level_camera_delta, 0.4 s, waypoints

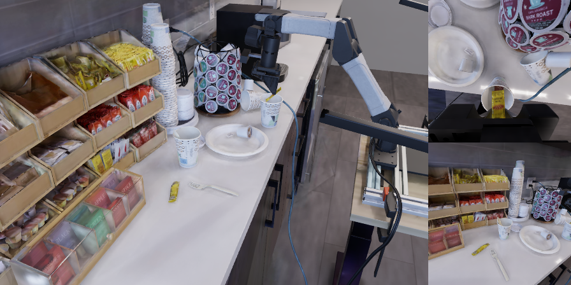R 225 533 1301, -11 99 2, 22 1 98, 29. Camera 681, 0 50 86, 100 0 0

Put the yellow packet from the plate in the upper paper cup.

R500539497497500488497
